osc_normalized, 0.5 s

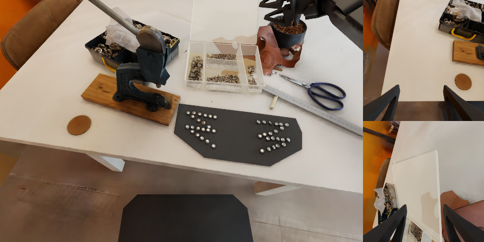R 781 -248 113, 56 67 -48, 14 -65 -75, 53. L 410 450 179, 73 -13 -67, -17 -99 1, 64. Base. Camera 218 23 383, 50 0 -87, 0 -100 0

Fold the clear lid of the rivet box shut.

[0.019, -0.033, -0.012, 0.049, 0.010, -0.021, -0.09, 0.000, 0.000, 0.000, 0.000, 0.000, 0.000, -0.28, 0.000, 0.000, 0.000]
